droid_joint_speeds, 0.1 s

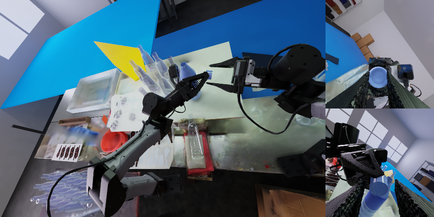R joints 25 66 40 40 -41 -24, 280 -60 351, 40 90 18, 73 -43 53, 52. L joints -37 87 52 51 38 -68, 285 -39 350, 22 -95 23, -56 7 83, 29. Camera 3 -1 702, 50 28 -82, -13 -91 -39

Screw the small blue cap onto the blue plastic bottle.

[0.06, -0.02, -0.02, -0.03, 0.07, -0.04, 0.51, 0.00, 0.00, 0.00, 0.00, 0.00, -0.01, 0.76]
